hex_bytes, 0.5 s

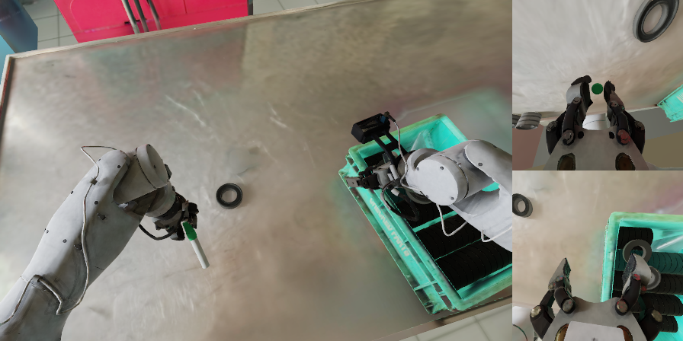R 254 617 348, -23 85 48, 90 0 44, 100. L -160 694 248, 19 98 0, 91 -18 39, 21. Camera 791, 0 87 50, 100 0 0

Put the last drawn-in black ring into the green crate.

8CE4F69AD8288077CC1E569B5108A78225294A6FFF
